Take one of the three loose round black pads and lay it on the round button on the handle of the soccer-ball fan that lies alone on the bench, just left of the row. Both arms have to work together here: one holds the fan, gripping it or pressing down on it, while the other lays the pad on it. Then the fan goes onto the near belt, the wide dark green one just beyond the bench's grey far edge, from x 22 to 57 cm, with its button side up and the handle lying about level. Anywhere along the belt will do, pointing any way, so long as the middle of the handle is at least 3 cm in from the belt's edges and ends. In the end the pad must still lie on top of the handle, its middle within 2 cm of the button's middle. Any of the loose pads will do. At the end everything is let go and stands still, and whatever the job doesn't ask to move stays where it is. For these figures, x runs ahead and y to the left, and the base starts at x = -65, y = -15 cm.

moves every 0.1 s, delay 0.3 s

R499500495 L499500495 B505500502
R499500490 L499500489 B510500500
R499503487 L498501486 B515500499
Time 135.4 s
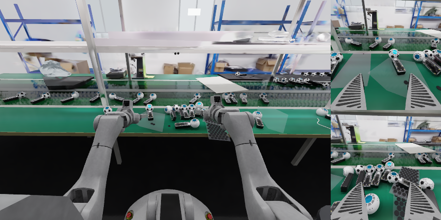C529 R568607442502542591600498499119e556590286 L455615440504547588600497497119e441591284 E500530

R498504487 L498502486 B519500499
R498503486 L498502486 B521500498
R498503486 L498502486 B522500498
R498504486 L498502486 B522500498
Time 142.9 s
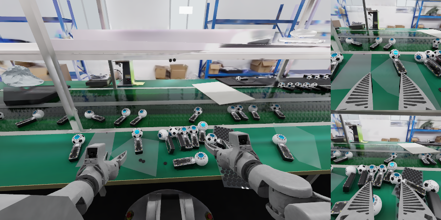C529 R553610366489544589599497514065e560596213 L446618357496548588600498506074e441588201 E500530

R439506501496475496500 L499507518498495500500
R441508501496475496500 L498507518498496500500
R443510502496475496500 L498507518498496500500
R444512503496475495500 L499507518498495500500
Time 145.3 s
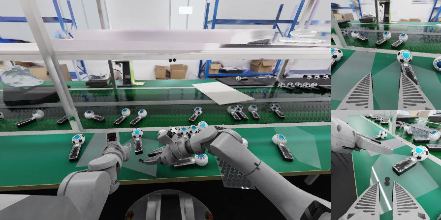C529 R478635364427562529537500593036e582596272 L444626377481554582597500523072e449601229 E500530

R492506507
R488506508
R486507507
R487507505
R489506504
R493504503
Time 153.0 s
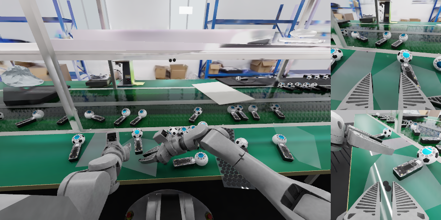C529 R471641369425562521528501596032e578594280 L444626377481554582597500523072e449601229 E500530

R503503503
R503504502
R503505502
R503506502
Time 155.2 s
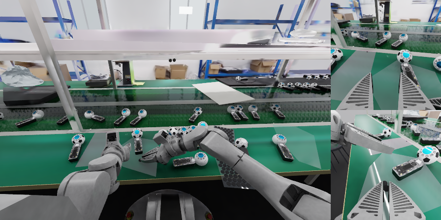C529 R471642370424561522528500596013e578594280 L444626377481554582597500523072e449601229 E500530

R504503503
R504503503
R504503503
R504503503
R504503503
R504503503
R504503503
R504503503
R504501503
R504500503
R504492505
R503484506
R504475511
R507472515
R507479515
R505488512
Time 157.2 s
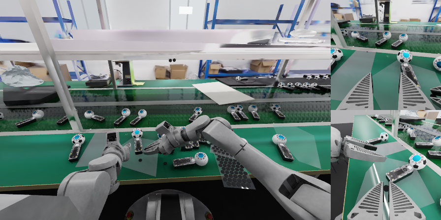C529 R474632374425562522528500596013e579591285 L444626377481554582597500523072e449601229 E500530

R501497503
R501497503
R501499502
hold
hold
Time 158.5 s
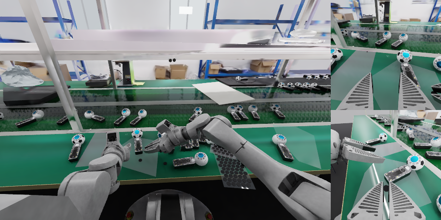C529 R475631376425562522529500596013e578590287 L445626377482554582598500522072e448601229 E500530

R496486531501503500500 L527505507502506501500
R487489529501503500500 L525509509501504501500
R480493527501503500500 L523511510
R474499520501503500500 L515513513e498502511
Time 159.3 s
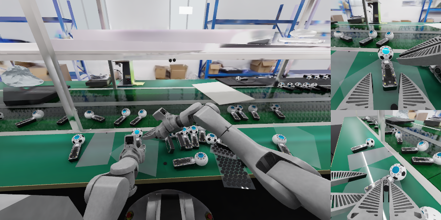C529 R468627395427562529537500593013e567585297 L462635384489552585599500513072e447602233 E500530

R485508502 L500506506
R491508502 L501503504
R495506501 L501501502
R498503501 L501500501501501499462
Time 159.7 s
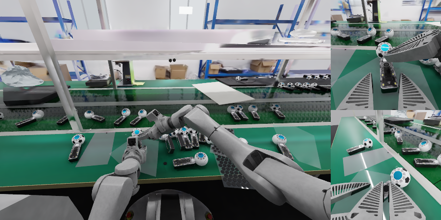C529 R461630397427562530538501592013e561584298 L462639387489552585599500513072e446602235 E500530

R499502500 L501499501501501499462
R499505500 L499500500500500500483
R499508500 L499501500500500500488
R500508499 L500501500500500500488
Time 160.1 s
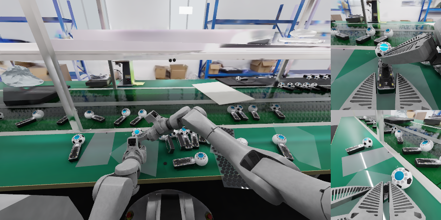C529 R460631397427562530538501592013e559584298 L462639388490551585599499512047e446602235 E500530

R500507498 L500501500500500500488
R500506498500500499514
R500506498500500499512
R500505498500500499507
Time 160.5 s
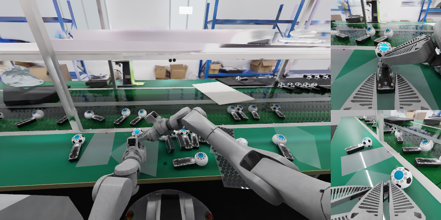C529 R460632398427561530538500592013e559584298 L462639388490551585599499512047e446602235 E500530

R500505499
R500505499
R500504499
R500502499
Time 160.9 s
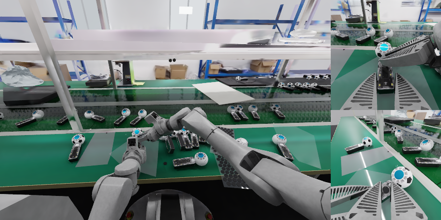C529 R460633397427561530538500592024e559584298 L462639388490551585599499512047e446602235 E500530

R499501499
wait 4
R502493499
R504486498
R520477495
R534470493
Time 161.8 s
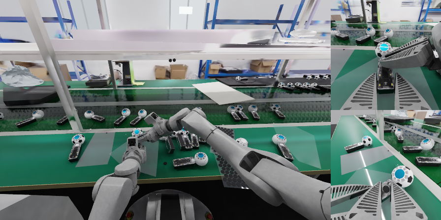C529 R460633397428562530538500592024e560584298 L462639388490551585599499512047e446602235 E500530

R545476491 L500498500
R549483491 L500495501
R552489492 L503486513
R553490492 L506477524
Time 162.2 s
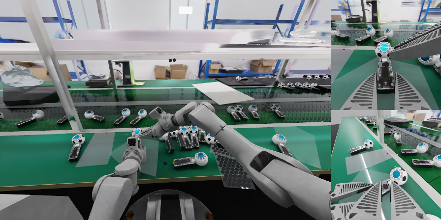C529 R471622394427562530538499593024e569585297 L462639388490551585599499512047e446602236 E500530

R550493493 L511475541501503500490
R547495495 L515479552501506500490
R530497497 L516482559501507500490
R516498498 L515485561501508500490
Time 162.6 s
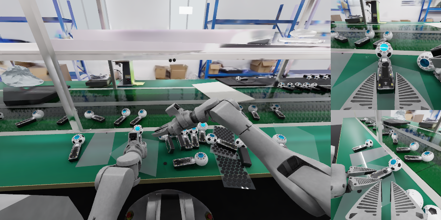C529 R491618391428562530538500592024e582585293 L464634396491552585599500511047e447602246 E500530

R505497498 L515488561501508500490e488486559
R502497499 L514490561501507500490
R499496499 L514491562502507500490
R499496500 L514492562502507500490
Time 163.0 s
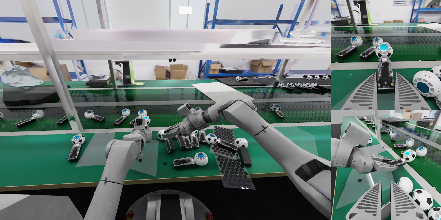C529 R500618391428563530539500592024e588584291 L471632418500553585600499500047e445599268 E500530

R499496500 L513495561502506500490
R499496500 L515497560502505500490
R500497501 L514503552
L513506545
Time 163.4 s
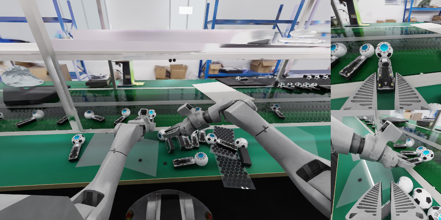C529 R500617390428563530538500592024e588584291 L476633441508552585600499491047e443590289 E500530

L511503528
L507498514
L505501505
L505504502
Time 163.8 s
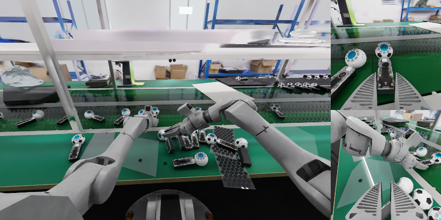C529 R499617390428562530538500592024e588584291 L479638458510552585599499489047e444579304 E500530

L505503501
L505501501
L504501500
L504502499
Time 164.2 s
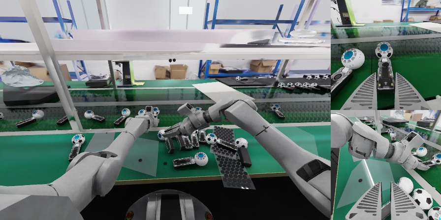C529 R499617390428562530538500592024e588584291 L480640459510551585599499489047e445577307 E500530

L504502498500501500518
L504502498500501500518
L504501499500500500513
L503499500
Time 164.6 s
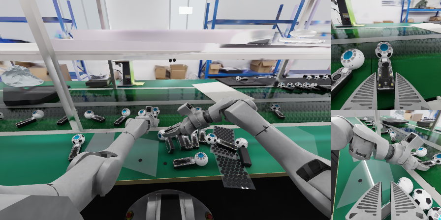C529 R500617390428562530538500592024e588584291 L480640459510551586599499489050e445577307 E500530

L503499500
L502498501
L502498501
L502499500
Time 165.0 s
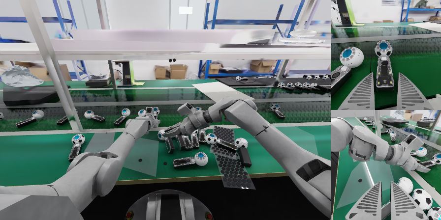C529 R500617390428562530538500592024e588584291 L480641458510551585599499489063e445577306 E500530

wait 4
L500493497
L500487495
L497477483
L494467473
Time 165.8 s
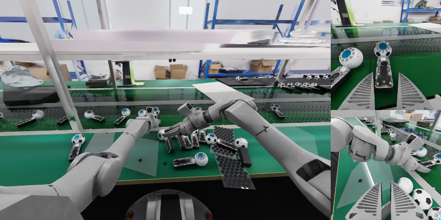C529 R500617390428562530538500592024e588584291 L481639458510550586599499489063e445578305 E500530

L494475475
L495488483
L496498491
L497502496
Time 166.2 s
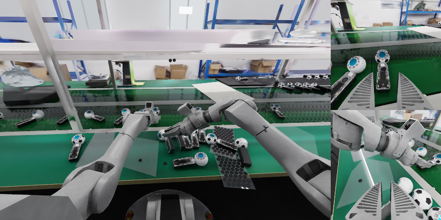C529 R500617390428562530538500592024e588584291 L481627451510550586599499489063e444584299 E500530

L497503499
L497502499
L497502499
L498501500
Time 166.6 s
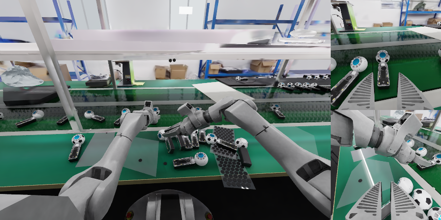C529 R500617390428562530538500592024e588584291 L481626449510550586599499489063e443586297 E500530

hold
hold
hold
hold
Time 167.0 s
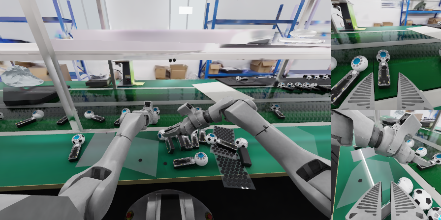C529 R500617390428562530538500592024e588584291 L480626449510551586599499489063e443586297 E500530

hold
hold
hold
hold
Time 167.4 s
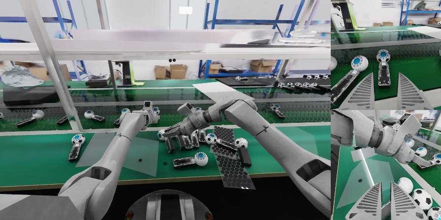C529 R500617390428562530538500592024e588584291 L480626449510551586599499489063e443586297 E500530

hold
hold
hold
hold
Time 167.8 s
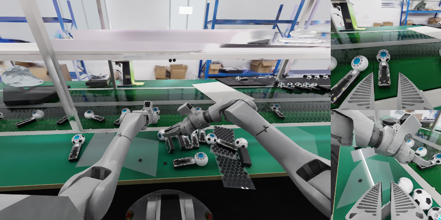C529 R500617390428562530538500592024e588584291 L480626449510551586599499489063e443586297 E500530

hold
hold
hold
hold
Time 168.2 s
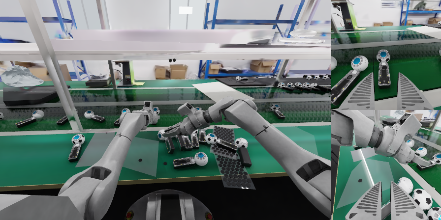C529 R500617390428562530538500592024e588584291 L480626449510551586599499489063e443586297 E500530

done
